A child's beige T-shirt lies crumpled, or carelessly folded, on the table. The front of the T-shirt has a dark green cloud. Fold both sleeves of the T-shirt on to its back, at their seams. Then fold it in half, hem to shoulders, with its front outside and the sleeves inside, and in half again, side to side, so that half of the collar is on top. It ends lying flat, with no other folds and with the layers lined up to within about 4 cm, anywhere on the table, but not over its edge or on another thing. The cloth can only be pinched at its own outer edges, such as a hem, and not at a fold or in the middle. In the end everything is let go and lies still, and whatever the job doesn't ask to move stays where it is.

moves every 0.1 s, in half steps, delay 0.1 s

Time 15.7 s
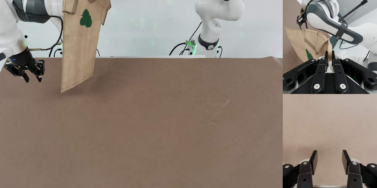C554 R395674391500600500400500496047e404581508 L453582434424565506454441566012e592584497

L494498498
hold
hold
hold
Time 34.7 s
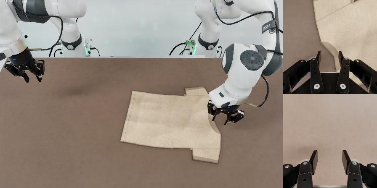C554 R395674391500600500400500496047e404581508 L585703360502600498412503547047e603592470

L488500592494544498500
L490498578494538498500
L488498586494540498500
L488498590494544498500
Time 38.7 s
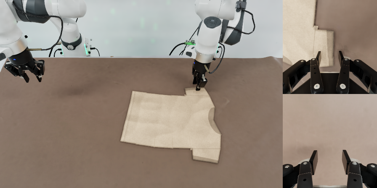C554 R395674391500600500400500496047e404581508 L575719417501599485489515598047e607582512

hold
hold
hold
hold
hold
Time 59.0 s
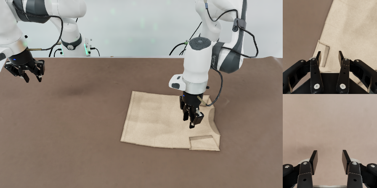C554 R395674391500600500400500496046e404581508 L551700354504596471466529590047e592592473

L418524524512464504500
L428524518512470504500
L420526522512468504500
L416526524512464506500
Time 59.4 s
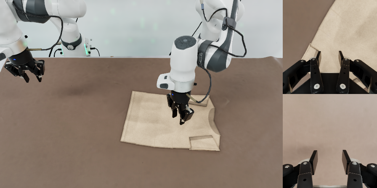C554 R395674391500600500400500496046e404581508 L541701359506597475450524583047e589593472

L426524522512468506500
L416524526512466506500
L410524530514464508500
L420524526514468508500
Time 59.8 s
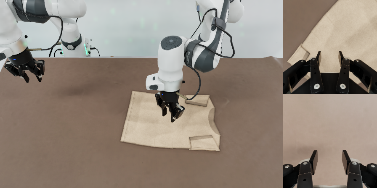C554 R395674391500600500400500496046e404581508 L531702363508597479436521574047e585595471

L410526530516466510500
L406526532516464510500
L416526530516468510500
L408526532516466510500
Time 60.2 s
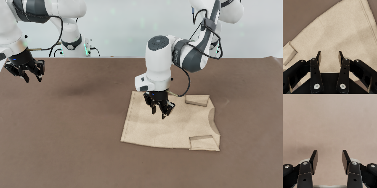C554 R395674391500600500400500496046e404581508 L521703367508598483423516562047e581598470

L402526536516464510500
L414524532516468510500
L408526536516468510500
L404526538518464510500
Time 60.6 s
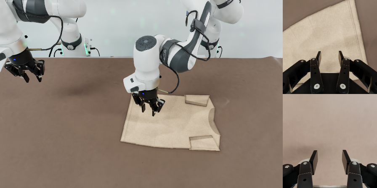C554 R395674391500600500400500496046e404581508 L511705371506599488413512548047e576600468

L416524534516468510500
L410526536516468510500
L408528536516468510500
L424524532516474508500
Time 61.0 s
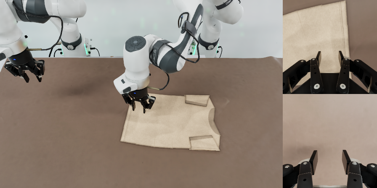C554 R395674391500600500400500496046e404581508 L500706375504600492405507532047e572604467

L434536528514480508500
L444544524514484506500
L456542520512488506500
L462544518512494506500
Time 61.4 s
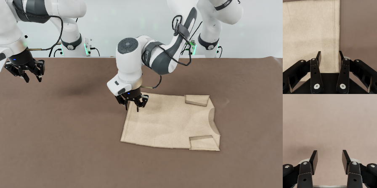C554 R395674391500600500400500496046e404581508 L494709378503600495402504521047e569607466

L468544516510496506500
L470542514510498506500
L470536512508498506500
L470536512508500506500
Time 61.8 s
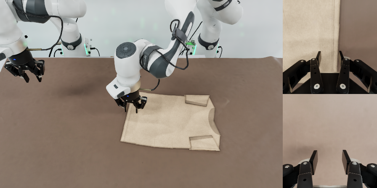C554 R395674391500600500400500496046e404581508 L493713378504600496402504519047e568608465

L470534512508500506500
L472534512508500506500
L472536510508500506500
L472532510508500508500
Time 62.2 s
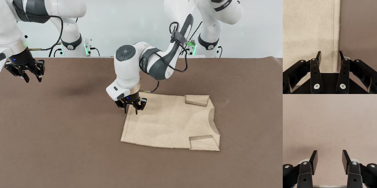C554 R395674391500600500400500496046e404581508 L493716378504600496402505519047e567610464

L472528510508500508500
L474522510508500508500
L474518512508500506500
L476516512508500506500
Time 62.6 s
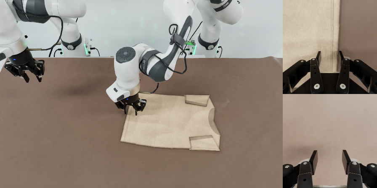C554 R395674391500600500400500496046e404581508 L492717378504600496402504519047e566610463

L476516512508500506500
L480516508506500506500
L486512504
L492506500
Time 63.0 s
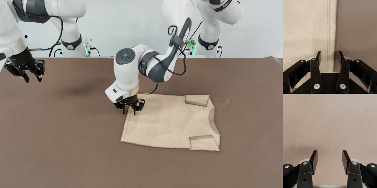C554 R395674391500600500400500496046e404581508 L490719380501600499402502517047e566611463

L496500498
hold
hold
hold
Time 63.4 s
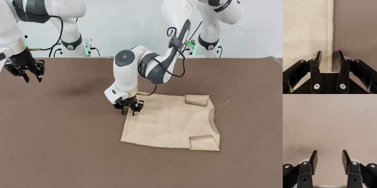C554 R395674391500600500400500496046e404581508 L489720380500600500402500518047e565612462

L504500502
L504500502
L504500502
L504500502
L504500502
L504500502
L504500502
L504500502
L504500502
L504500502
L504500502
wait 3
L500496502
L500496502500500500460
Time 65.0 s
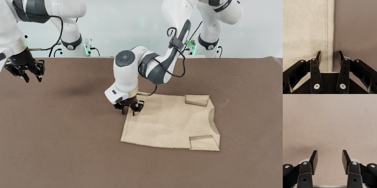C554 R395674391500600500400500496046e404581508 L489720380501600500402501519047e565612462

L500496502500500500460
L500496502500500500460
L500498502500500500468
L500498502500500500483
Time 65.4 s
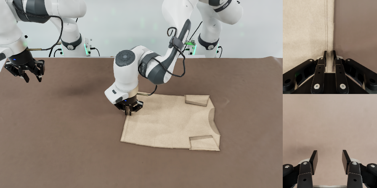C554 R395674391500600500400500496046e404581508 L489720380500600500402500519015e565612462

L500500502500500500489
L500500502500500500489
L500500500500500500489
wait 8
L502480500
L506460500
L514422500
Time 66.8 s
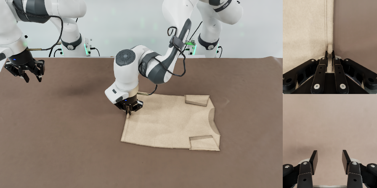C554 R395674391500600500400500496046e404581508 L489719380500600499402500518012e566611463

L524394500
L542370500
L554358498
L568362496502498496490
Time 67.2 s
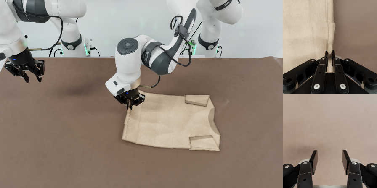C554 R395674391500600500400500496046e404581508 L492704379499600499402500518012e570606466

L578368494
L592384492502496496490
L604394490
L618410490502496498490
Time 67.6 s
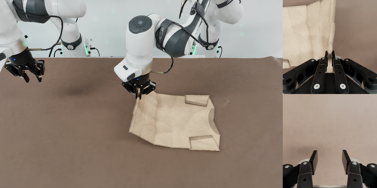C554 R395674391500600500400500496046e404581508 L502684378499600499401500517012e578598471

L628420492502496500490
L624442496502496502490
L616458502504496504490
L606470504504496506490
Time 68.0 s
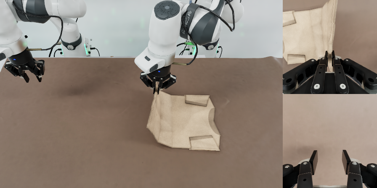C554 R395674391500600500400500496046e404581508 L520671374499600498401499515012e586593475

L600482504506496510490
L598490502504496514490
L598494500504496516490
L598502496502496520490
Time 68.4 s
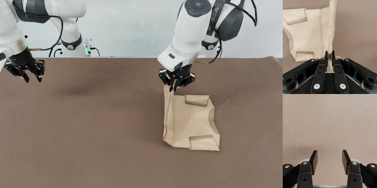C554 R395674391500600500400500496046e404581508 L535668374494600500401494513012e593589480

L598508496502496522490
L596512496502496524490
L594520496502496526490
L590526496502496526490
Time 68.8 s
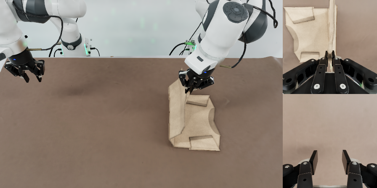C554 R395674391500600500400500496046e404581508 L550669372482598502402482511012e599587483

L588530496502496526490
L584538496502496526490
L580544494502496526490
L578546492500496528490
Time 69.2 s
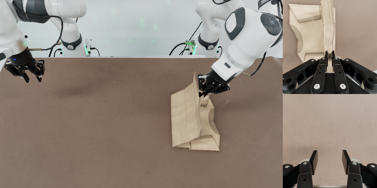C554 R395674391500600500400500496046e404581508 L563675371468595503406468509012e603586485

L574554492500496528490
L570560490500496528490
L566568486502496526490
L558578482502498524490
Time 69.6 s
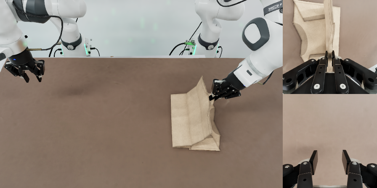C554 R395674391500600500400500496046e404581508 L575682372454589503412454507012e606586484

L552586478502498522490
L546592478502500520490
L538596480504500516490
L532600482504500512490
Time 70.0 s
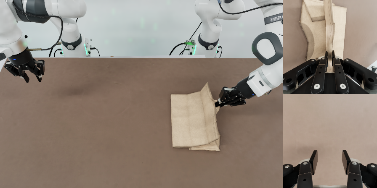C554 R395674391500600500400500496046e404581508 L583693371443582502418443505012e607588478

L522584484504502508490
L516572484
L514560482500502504490
L508540480
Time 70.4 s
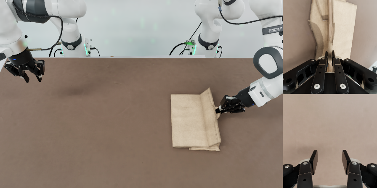C554 R395674391500600500400500496046e404581508 L587706371440580503420440504012e607591470

L506524480
L504514482500500500535
L500508482500500500535
L500508482500500500535
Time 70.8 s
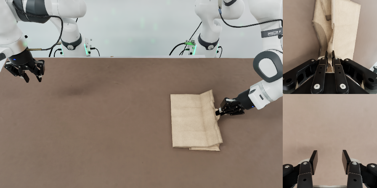C554 R395674391500600500400500496046e404581508 L588709371439579503421439505017e607593468

L500508482500500500525
L500508484500500500514
L500506490
L500504494
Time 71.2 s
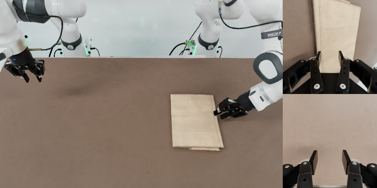C554 R395674391500600500400500496046e404581508 L588710369439579503421439504047e606593467

hold
L500496502
L500494504
L500494504
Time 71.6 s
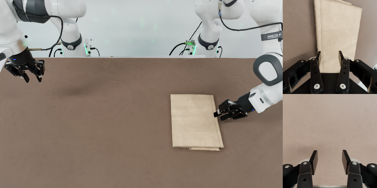C554 R395674391500600500400500496046e404581508 L588710368439579503421439504047e606594466

L498494506
L498494506
L498474502
L500452496
L490438486496512496500
L482432480494522492500
L470454478490534484500
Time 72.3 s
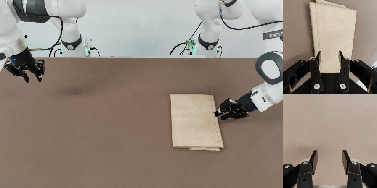C554 R395674391500600500400500496046e404581508 L587705366438578503422438508047e606594466

L464480478488542480500
L458502478486548478500
L458516476486550476500
L460526472486550474500
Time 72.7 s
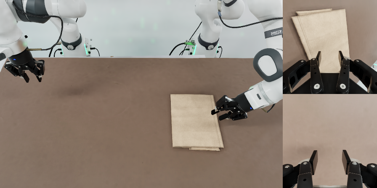C554 R395674391500600500400500496046e404581508 L580699363443582508422444527047e605594466

L462528466486550474500
L464526464484550474500
L464524462484550476500
L464522462482550476500
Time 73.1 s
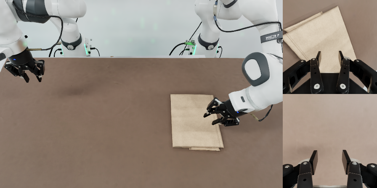C554 R395674391500600500400500496046e404581508 L573701359453587513427454550047e601597462

L464520460482550474500
L464520460482550474500
L462520458482550474500
L462520456480550474500
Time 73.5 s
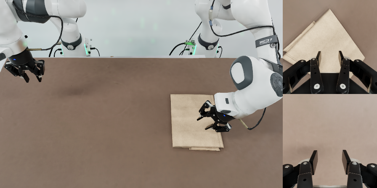C554 R395674391500600500400500496046e404581508 L566703355464592515439464571047e597601458

L462520456480550474500
L462518454478550474500
L462518452478548476500
L460518450478548476500
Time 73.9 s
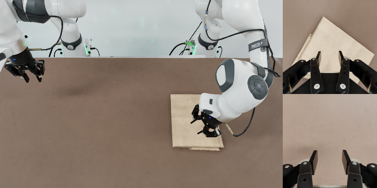C554 R395674391500600500400500496046e404581508 L559704351475596514456476586047e593604455

L460518450478548476500
L460516448476550474500
L458516446476550476500
L458514448476546476500
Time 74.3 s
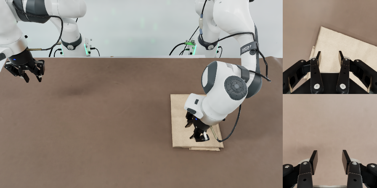C554 R395674391500600500400500496046e404581508 L552706346486598510477487596047e589608452

L462514450478544478500
L470524456482536480500
L478534462484528484500
L490530468488518486500
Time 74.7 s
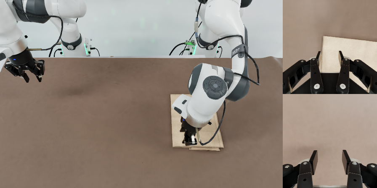C554 R395674391500600500400500496046e404581508 L546708342494600505496495600047e585611450

L496532474490512488500
L500530478490508490500
L500528480490506490500
L500522482492504492500
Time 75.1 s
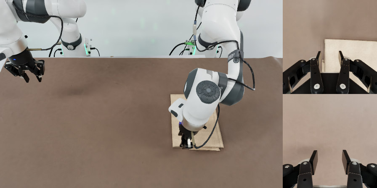C554 R395674391500600500400500496046e404581508 L545713341496600503501497600047e583614449

L500520486492504492500
L500520486492504492500
L500520486492504492500
L502522488492504492500
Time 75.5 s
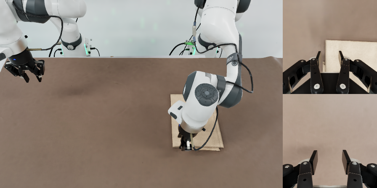C554 R395674391500600500400500496046e404581508 L545716340496600503501497600047e583615448

L502520488492504492500
L502514490492504492500
L502508492494504492500
L502504492494504492500
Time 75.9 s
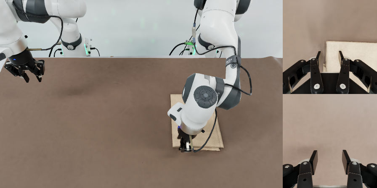C554 R395674391500600500400500496046e404581508 L544718340496600502502498600047e583616447

L502502492494504492500
L502502492494502492500
L500502492494502494500
L500502494496500496500
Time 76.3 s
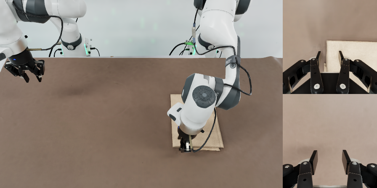C554 R395674391500600500400500496046e404581508 L545718339498600501503499600047e582616447

L500504498
L502502500
L504502500
hold
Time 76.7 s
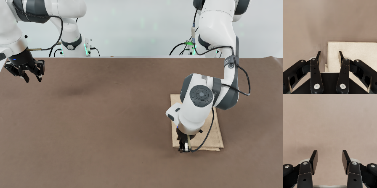C554 R395674391500600500400500496046e404581508 L544719339499600500504500600047e582616447

hold
hold
hold
hold
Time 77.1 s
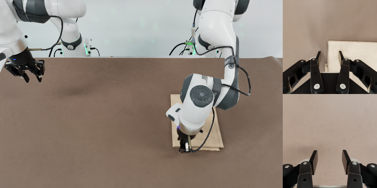C554 R395674391500600500400500496046e404581508 L545719339499600500503500600047e582616447

hold
L500498500500500500460
L500498500500500500460
L500498500500500500460
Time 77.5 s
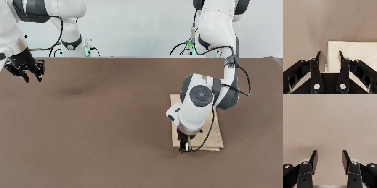C554 R395674391500600500400500496046e404581508 L545719339499600500503500600040e582616448

L500498500500500500468
L500498500500500500483
L500498500500500500489
L500498502500500500489
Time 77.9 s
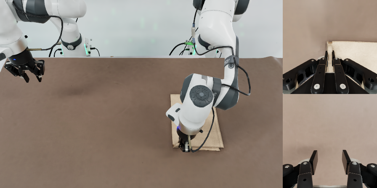C554 R395674391500600500400500496046e404581508 L545719339499600500503500600012e582616448

L500498502500500500489
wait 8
L500478504
L500456510
L502420522
L506392536
L510374560
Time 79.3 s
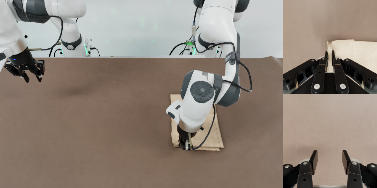C554 R395674391500600500400500496046e404581508 L544713339499600498503502600012e583614450

L512366578
L516378604
L518390624
L518422628498502500490
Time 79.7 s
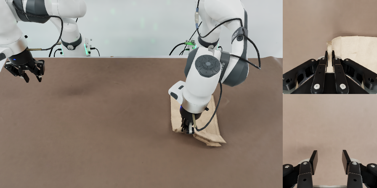C554 R395674391500600500400500496046e404581508 L545693347499600498502502600012e586603459

L518448628494502500490
L516466622490502500490
L512484590492500500490
L510494588484502500490
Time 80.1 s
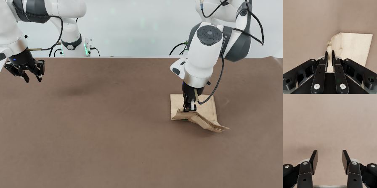C554 R395674391500600500400500496046e404581508 L547684363499600495502505600012e592591474

L510500586478502500490
L508504592472502502490
L508510606468502502490
L512514610464502502490
